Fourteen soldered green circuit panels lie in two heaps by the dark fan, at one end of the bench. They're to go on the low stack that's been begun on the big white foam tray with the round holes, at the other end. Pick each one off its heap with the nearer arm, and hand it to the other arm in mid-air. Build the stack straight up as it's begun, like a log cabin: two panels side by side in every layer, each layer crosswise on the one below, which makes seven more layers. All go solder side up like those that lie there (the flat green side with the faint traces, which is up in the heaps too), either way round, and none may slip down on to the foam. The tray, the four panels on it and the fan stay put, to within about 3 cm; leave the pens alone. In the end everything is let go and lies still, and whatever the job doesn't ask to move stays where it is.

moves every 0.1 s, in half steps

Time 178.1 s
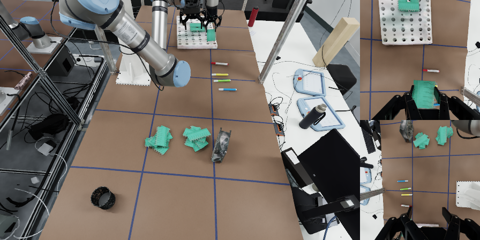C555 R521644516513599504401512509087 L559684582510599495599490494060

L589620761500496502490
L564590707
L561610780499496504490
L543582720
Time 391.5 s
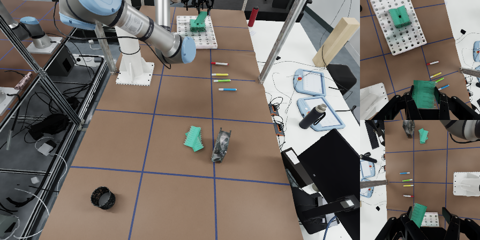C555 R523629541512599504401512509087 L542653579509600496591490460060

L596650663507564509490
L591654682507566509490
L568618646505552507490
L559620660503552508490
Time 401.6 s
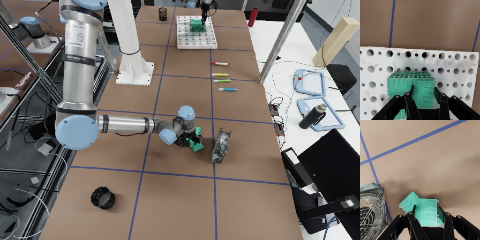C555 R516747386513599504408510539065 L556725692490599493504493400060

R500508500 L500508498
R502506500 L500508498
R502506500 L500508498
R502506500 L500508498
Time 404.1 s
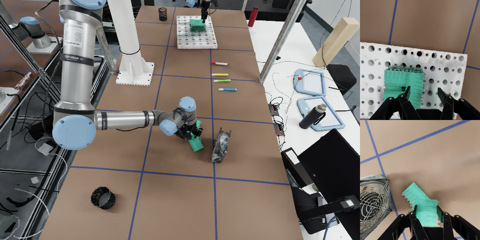C555 R517738392512599505408510537060 L554717685491599492510493401079

R502376635498490500490 L465394355498456498508
R502404607498492500490 L471420385500464500500
R501404613498492498490 L472420379500464498500
R501402615498492498490 L471418375500464498500
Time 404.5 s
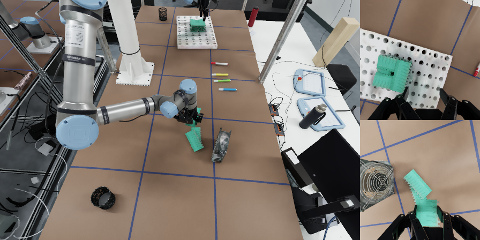C555 R517723407512599504406510534060 L550705668493599490528493404087

R503394629500492498490 L468410363500460498500
R504384639500490498490 L464402351500456498500
R502410609500492500490 L472424383500466498500
R503408611498492500490 L470422381500464498500
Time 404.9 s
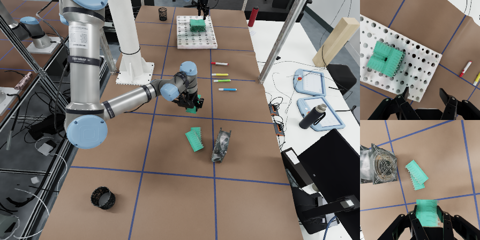C555 R518710422512599505405510530060 L547694652496599489544492410087

R501404615498492500490 L470420377500464498500
R503394627498492498490 L468412363500460498500
R504384639498490498490 L464404351500456498500
R502410609500492498490 L472424383498466498500
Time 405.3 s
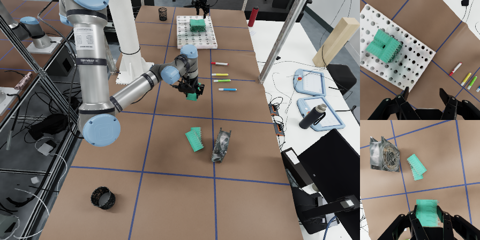C555 R519698437512599504404511527060 L543684636499599489557492418087

R503408611500492498490 L470422381498464498500
R501404615500492500490 L470418377500462498500
R503394627498492500490 L468410363500460498500
R502384639498490500490 L466402351500456498500
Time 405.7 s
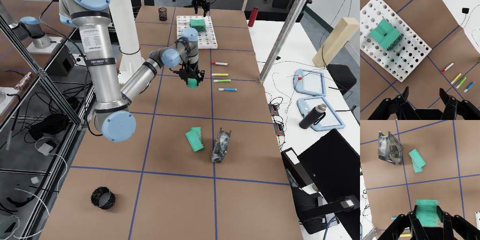C555 R519687451512599504404511524060 L540675621501599488569491428087

R502410609498492500490 L473424385500466500500
R503406613500492498490 L470422381500464500500
R501404617500492498490 L470420377500464500500
R503394629500492498490 L466412365500460498500
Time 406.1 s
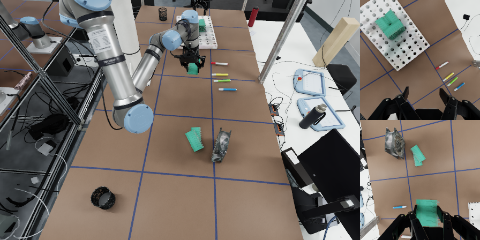C555 R519675465512599504403511521060 L537665606503599489579491440087

R502384639498490498490 L464404353500456498500
R502410609498492500490 L471424385500466498500
R503406611498492500490 L470420381502464498500
R503404615498492500490 L470418377502464498500
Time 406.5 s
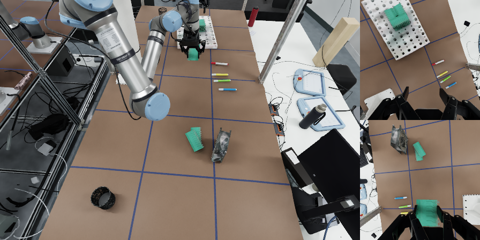C555 R520663479512599504402511517060 L533655590506599490588490453087

R505394628498492498490 L468410363502460498500
R504386639500490498490 L466404353502456498500
R503410611500492498490 L473424385500464500500
R503408613500492498490 L470422383500464500500
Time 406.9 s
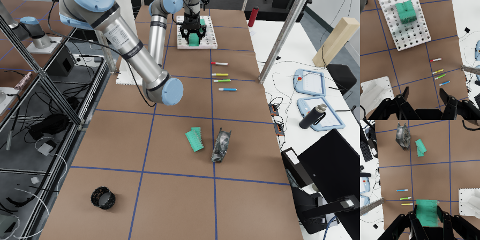C555 R520650494513599504402512514060 L530644574508599491594489468087

R501404617498492500490 L470420377500462500500
R503394629498492500490 L468412365502462498500
R504384639498492500490 L464404353502460498500
R503410611500494500490 L473424385502470498500
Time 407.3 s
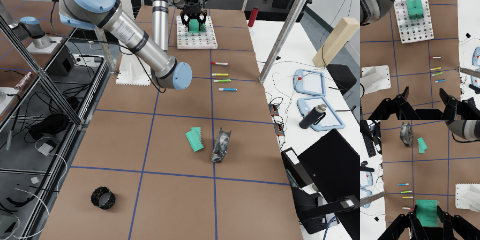C555 R521638509512599504401512511060 L526635558510599493598489483087

R503420596 L474432398500478500500
R501430585 L478440412500484500500
R502450562 L483458436500490500500
R502466542 L488470457
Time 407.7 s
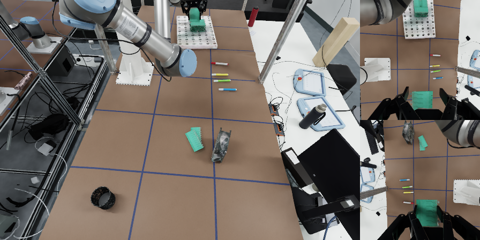C555 R521630519512599504401512509060 L524627547511599494599489491087

R501482526 L493484477
R500492514 L496492488
R501496508 L497496494
R501500504
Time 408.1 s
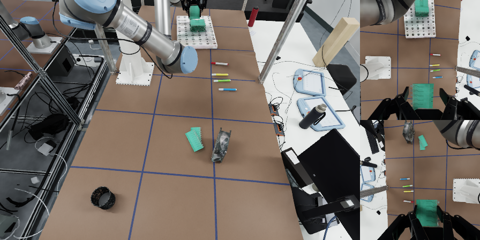C555 R521628521512599505401512509060 L523626545511599494599489492087

hold
hold
hold
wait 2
L500502500500500500485
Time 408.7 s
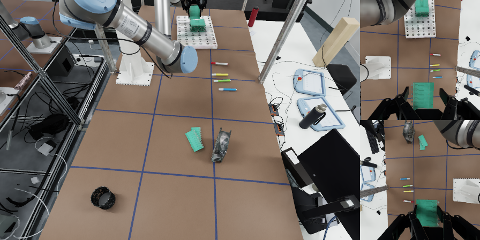C555 R521628522513599504401512509060 L523626545511599494599489492087

L500504498500500500485
L499504496500500500485
L501506496
L501506494500498500500
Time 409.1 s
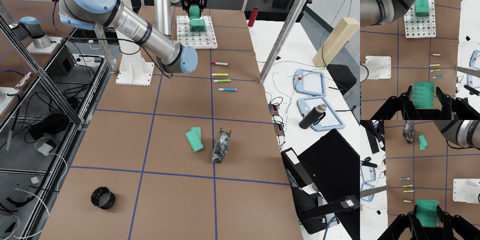C555 R521628521513599504401512509060 L523626544511599494599489492072

L501506494
L501506494500496500500
L499506494
L499506494502496500500
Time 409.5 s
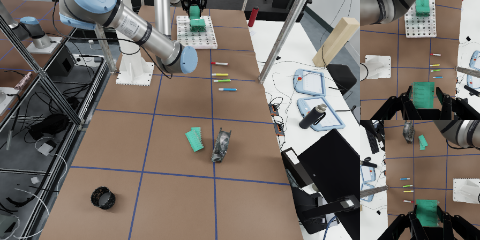C555 R521628521513599504401512509060 L523627544511599494599489493072

L499506494
L499506494
L499504494
L499504496
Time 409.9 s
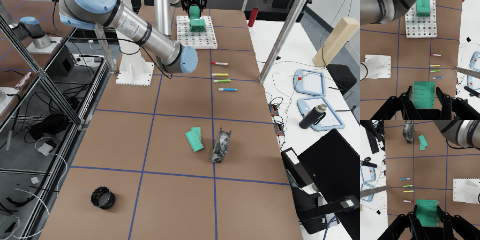C555 R521628521512599505401512509060 L523627543511599495599489494072

hold
L502500498500498500460
L502500498500498500460
L502500498500500500460
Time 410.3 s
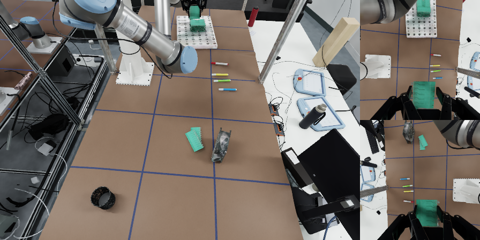C555 R521628521512599504401512509060 L523628543511599495599489495066

hold
R500498500500500500528 L500500498498500500466
R500498502500500500528 L500500498498500500467
R500498502500498500528 L500500498498500500467
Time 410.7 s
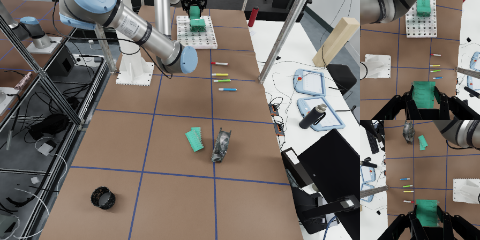C555 R521628521512599504401512509061 L523628543511599495599489495060

R498498502500498500528
R498498502500498500525
R500500502500500498508
hold
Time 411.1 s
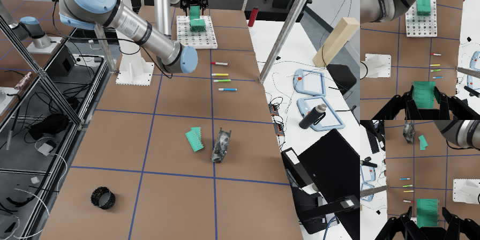C555 R521628521513599504401512509087 L522628542511599495599489495060

hold
hold
hold
hold
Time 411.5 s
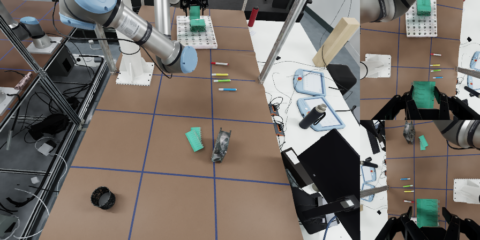C555 R521628521513599504401513509087 L523628543511599495599489495060

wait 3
L502502502
L509510507502504500490
L520522515504508501490
L534538526506514501490
L549556538506520501490
L564572554508526501490
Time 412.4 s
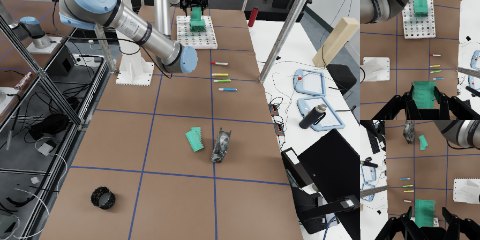C555 R521628522513599504401513509087 L526632546510599496599489490060

L578590568510532503490
L588604587510538503490
L599616606513542504490
L605626625513546506490
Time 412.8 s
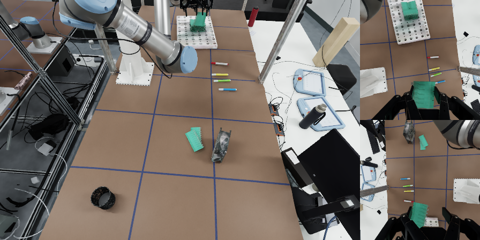C555 R521628522513599504401513509087 L536643555509600499596491475060

L610636645513550506490
L611642665513554508490
L609648687511558509490
L582614649509544507490
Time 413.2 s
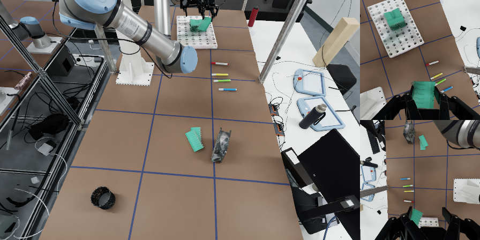C555 R521628521513599504401513509087 L550660574506600503589496454060

L578616665509546509490
L574618682507548509490
L575628714508552511490
L557602674505542509490
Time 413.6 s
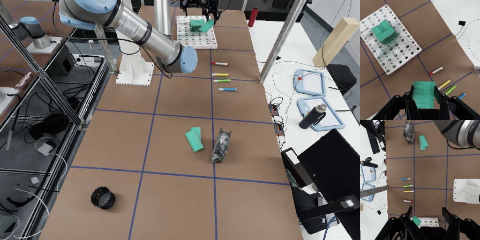C555 R521628521513599504401513509087 L559674595503600506578501438060

L550606695505546509490
L542608712506548511490
L534616742504554512490
L524592697503542510490
